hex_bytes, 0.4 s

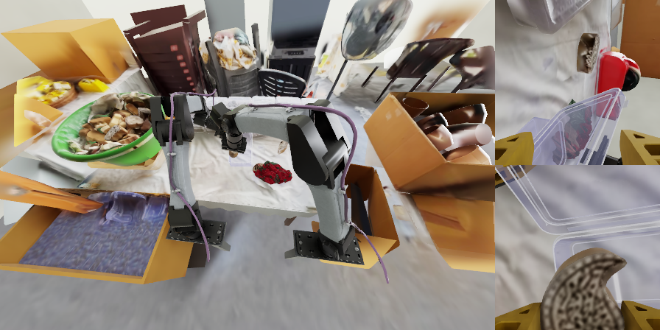R -84 469 430, -14 91 38, 97 20 -13, 41. L -88 461 539, 90 42 -5, 42 -91 -3, 48. Camera 569, -4 81 58, 100 5 0

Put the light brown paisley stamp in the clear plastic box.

7BC822919800800800AB98008008008008008007A9
